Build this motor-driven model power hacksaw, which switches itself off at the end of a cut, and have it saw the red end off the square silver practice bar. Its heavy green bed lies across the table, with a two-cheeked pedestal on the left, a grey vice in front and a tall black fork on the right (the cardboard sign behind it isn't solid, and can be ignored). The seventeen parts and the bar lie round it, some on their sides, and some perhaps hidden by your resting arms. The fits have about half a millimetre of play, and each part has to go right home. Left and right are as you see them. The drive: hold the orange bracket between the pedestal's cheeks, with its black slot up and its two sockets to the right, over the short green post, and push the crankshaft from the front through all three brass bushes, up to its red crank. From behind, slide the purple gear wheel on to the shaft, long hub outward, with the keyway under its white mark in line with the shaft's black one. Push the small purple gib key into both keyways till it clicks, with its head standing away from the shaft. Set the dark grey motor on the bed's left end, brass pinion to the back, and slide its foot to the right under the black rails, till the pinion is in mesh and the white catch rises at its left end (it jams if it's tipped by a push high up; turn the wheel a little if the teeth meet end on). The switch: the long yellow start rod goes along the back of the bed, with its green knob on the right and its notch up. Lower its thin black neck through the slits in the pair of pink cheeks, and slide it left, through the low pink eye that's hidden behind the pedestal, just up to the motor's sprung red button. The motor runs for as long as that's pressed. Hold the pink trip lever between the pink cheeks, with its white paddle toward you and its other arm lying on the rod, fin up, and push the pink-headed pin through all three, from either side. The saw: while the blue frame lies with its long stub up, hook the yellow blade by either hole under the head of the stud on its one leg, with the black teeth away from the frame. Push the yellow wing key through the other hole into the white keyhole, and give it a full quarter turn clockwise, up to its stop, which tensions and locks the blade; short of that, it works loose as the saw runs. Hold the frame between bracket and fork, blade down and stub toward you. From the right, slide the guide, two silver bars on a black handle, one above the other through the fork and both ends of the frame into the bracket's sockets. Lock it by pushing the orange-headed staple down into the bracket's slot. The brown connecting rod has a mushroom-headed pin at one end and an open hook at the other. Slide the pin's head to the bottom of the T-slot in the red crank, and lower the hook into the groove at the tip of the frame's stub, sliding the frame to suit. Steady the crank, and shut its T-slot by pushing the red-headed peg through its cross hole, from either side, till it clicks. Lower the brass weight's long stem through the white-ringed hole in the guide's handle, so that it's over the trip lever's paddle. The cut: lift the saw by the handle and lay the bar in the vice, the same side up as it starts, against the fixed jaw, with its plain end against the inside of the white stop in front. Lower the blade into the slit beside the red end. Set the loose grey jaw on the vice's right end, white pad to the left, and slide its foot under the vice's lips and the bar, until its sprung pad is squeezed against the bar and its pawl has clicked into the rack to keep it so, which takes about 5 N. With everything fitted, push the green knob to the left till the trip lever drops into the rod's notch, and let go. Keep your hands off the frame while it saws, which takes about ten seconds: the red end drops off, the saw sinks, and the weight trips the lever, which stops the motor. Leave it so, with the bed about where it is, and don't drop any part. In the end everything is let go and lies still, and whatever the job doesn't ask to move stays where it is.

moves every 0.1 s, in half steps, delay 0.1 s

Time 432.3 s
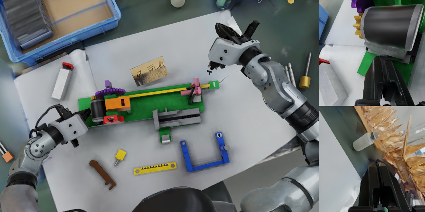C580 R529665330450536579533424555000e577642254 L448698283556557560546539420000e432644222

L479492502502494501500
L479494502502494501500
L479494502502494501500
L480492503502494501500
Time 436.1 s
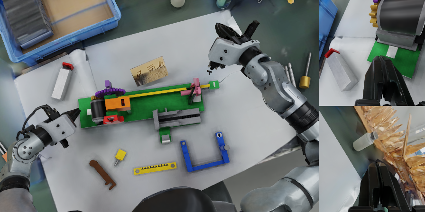C580 R529665330450536579533424555000e577642254 L442695282553557562549539422010e431643220

L498490470493506496521
L501490469491508493500
L502492478495506496500
L509496477493508494500
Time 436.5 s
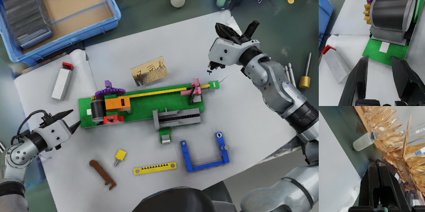C580 R529665330450536579533424555000e577642254 L441694277556559559548535419030e430641217

L516500473490510493500
L519502470488510492500
L520504466486512492500
L516504473487510494500
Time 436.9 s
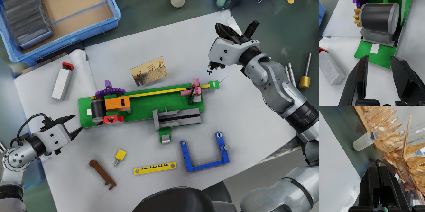C580 R529665330450536579533424555000e577642254 L443693273561559552545529415030e429640216

L515504475488510492500
L518506472488510492500
L521506471488510492500
L524508467485512494500
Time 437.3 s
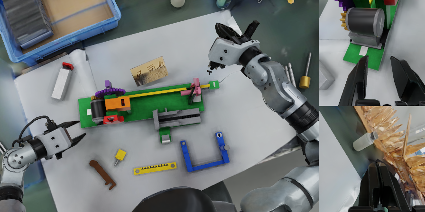C580 R529665330450536579533424555000e577642254 L446693268567560544540521411030e429639215

L521508469485512494500
L523506469487512494500
L523506469487512494500
L526506468487514494500
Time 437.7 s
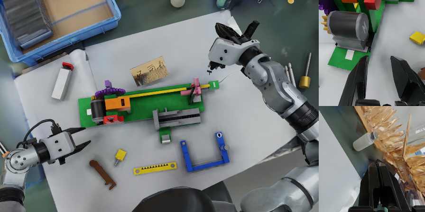C580 R529665330450536579533424555000e577642254 L450693264572560536536513407030e429639215

L526506468487516494500
L524506467487514494500
L517506476491510495500
L517504476490510497500
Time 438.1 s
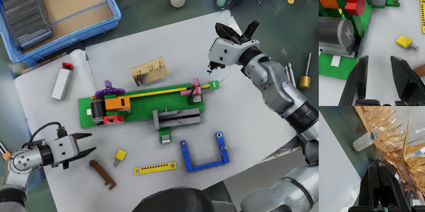C580 R529665330450536579533424555000e577642254 L453694260576559528530507405030e429638214

L520504473490514497500
L526504468489516495500
L526504466489516495500
L526504466489516495500
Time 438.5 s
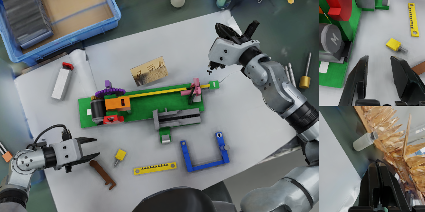C580 R529665330450536579533424555000e577642254 L456693257579558520523502403030e429638214

L521504471490512497500
L521504471492512498500
L523502469492514498500
L528502468492516498500
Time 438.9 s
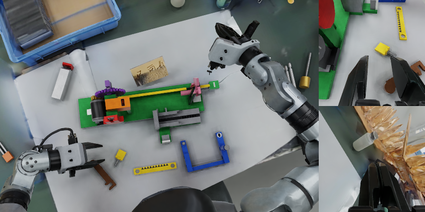C580 R529665330450536579533424555000e577642254 L460693253581557513517498401030e429637214

L528502468492516498500
L526502468492516498500
L526502468493514496500
L520502473494512498500
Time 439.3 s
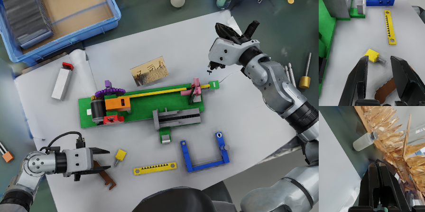C580 R529665330450536579533424555000e577642254 L464693248583556504509495401030e429636213

L522500473496510499500
L525500472498510501500
L528500468498512501500
L528502468497512503500
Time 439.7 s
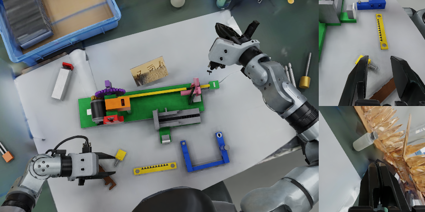C580 R529665330450536579533424555000e577642254 L468692245583556499503494400030e429635212

L530502469499512504500
L530502469499512504500
L530502467498512501500
L522502473498510501500
